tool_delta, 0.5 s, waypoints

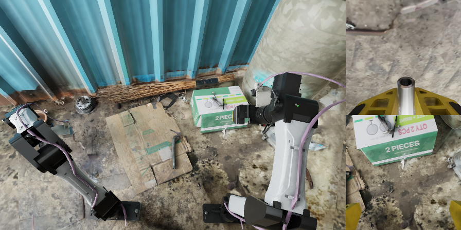R 298 535 362, 2 87 50, 100 -1 -2, 94. L -521 793 372, 5 100 3, 44 0 -90, 15. Camera 855, 2 82 56, 100 -3 0

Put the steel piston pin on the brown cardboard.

L653577472503500435485
